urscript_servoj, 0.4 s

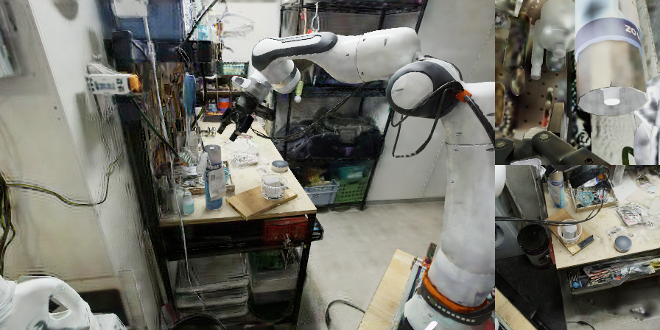R joints -9 20 7 -83 42 106 -92, 702 121 275, 14 65 -75, -98 21 0, 88. Camera 87 641 560, 62 -65 -44, -72 -70 1
servoj([-0.1651, 0.3442, 0.1258, -1.4416, 0.7298, 1.8526, -1.6040])
rq_move(1)

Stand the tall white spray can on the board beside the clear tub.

servoj([-0.1435, 0.3632, 0.1336, -1.4573, 0.7355, 1.9015, -1.6096])
